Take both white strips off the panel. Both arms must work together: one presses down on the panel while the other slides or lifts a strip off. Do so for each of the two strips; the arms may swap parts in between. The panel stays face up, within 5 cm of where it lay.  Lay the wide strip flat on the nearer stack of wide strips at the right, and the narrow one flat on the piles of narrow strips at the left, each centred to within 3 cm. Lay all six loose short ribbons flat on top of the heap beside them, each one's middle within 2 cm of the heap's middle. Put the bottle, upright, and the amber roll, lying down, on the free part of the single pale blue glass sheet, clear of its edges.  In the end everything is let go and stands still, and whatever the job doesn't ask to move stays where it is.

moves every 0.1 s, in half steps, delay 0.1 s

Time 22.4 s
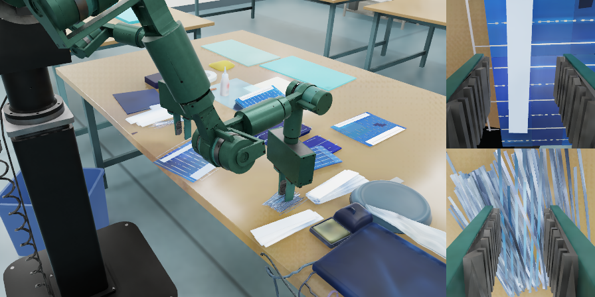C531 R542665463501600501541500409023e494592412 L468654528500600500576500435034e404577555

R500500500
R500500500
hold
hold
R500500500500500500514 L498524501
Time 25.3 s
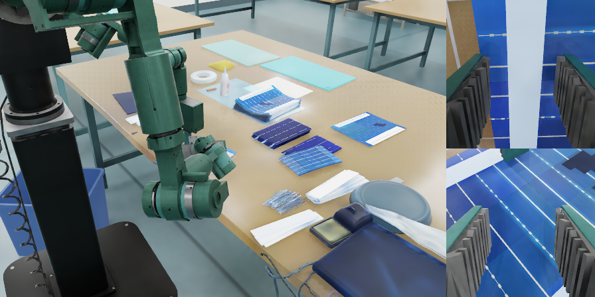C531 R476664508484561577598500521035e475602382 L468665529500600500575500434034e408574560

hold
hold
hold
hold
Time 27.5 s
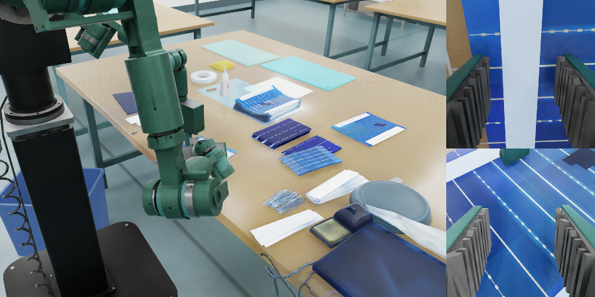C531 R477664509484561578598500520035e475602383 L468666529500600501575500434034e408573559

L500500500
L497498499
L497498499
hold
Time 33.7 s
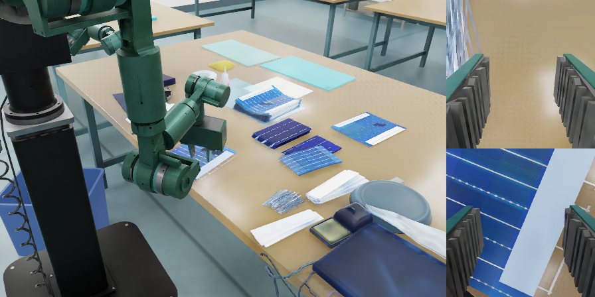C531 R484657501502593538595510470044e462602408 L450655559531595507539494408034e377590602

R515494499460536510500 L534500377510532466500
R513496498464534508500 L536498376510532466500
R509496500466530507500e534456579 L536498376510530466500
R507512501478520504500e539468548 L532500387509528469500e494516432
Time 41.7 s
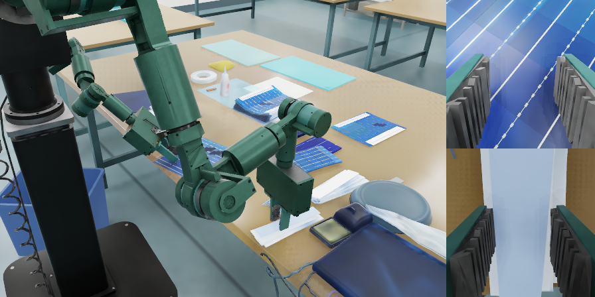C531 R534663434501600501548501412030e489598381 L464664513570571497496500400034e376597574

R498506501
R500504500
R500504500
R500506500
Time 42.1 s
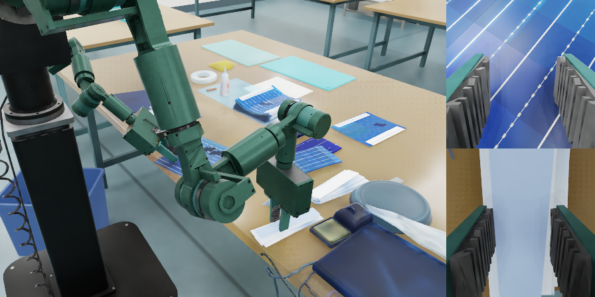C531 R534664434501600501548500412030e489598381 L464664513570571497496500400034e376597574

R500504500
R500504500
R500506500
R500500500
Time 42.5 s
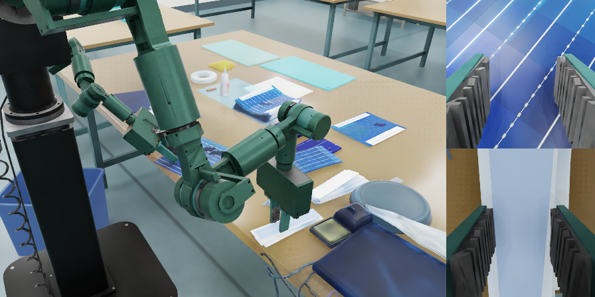C531 R534664434501600501548501412030e489598381 L464664513570571497496500400034e375597574

R500500500 L497504499
R500500500 L497504499
R500498500 L497502499
hold
R500498500500500500517 L487472500
R499496498500500500517 L476442501
R498464501500500500510 L459414502
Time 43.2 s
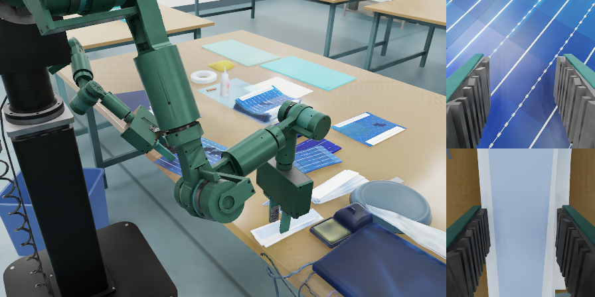C531 R533664434501600501548500412046e489598381 L461659512570572497496500400034e374597576

R497434504 L444396504
R495428513511496481500 L440400504
R493432519523494465500 L444410504e464512495
R484440519527492458500 L460436504e468512489
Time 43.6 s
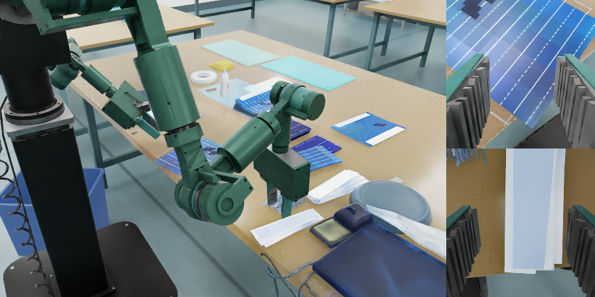C531 R532652436510599507551501414047e488598378 L451641513570572497496500400034e371598579

R484440523528492453500 L472456502
R499434580529486459500 L488478499
R489472510514496478500 L497496499
R492476470510496475500e846182431
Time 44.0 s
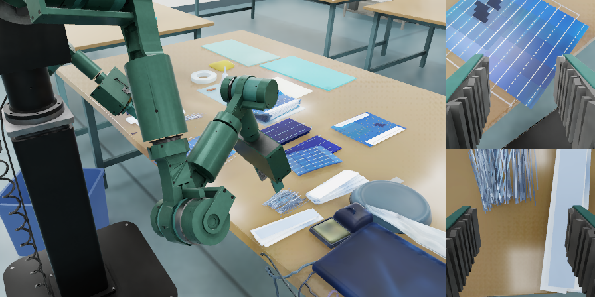C531 R530638451537588531557505418047e491590364 L446633514569572497496500400034e367600577

R490488429504500476500e761216479
R501484420508502474500e682272510
R512488419504504480500e614336507
R515490439501502488500e561398502
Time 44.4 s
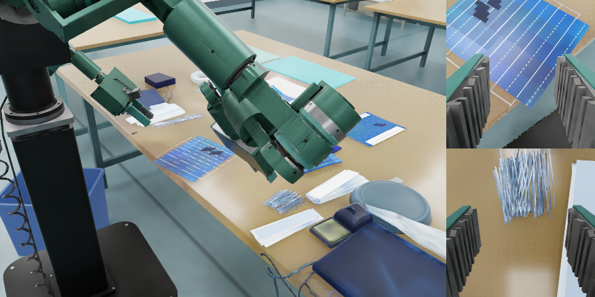C531 R526637446545582535558502419047e523563361 L446633514569572497496500400034e367600577

R513492476e519462498
R502496499
hold
hold
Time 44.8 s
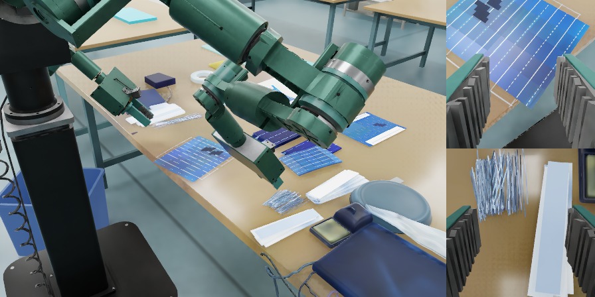C531 R528636442548581534558500419047e529554361 L446633514569572497496500400034e367600577

hold
hold
hold
hold
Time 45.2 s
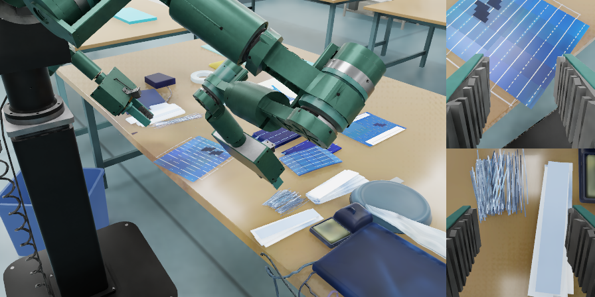C531 R528636442548581534558500419047e529554361 L446633514569572497496500400034e367600577

hold
hold
hold
hold
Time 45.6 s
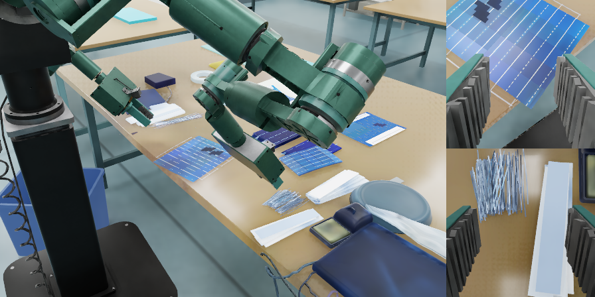C531 R528636442548581534558500419047e529554361 L446633514569572497496500400034e367600577

hold
hold
hold
hold
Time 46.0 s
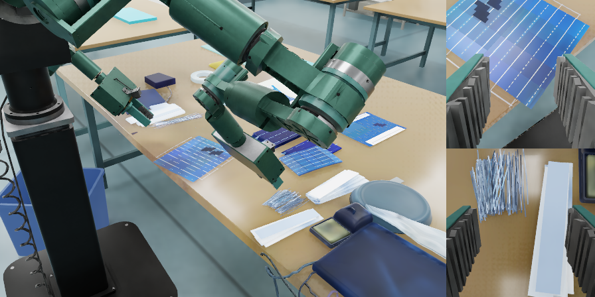C531 R528636442548581534558500419047e529554361 L446633514569572497496500400034e367600577

done
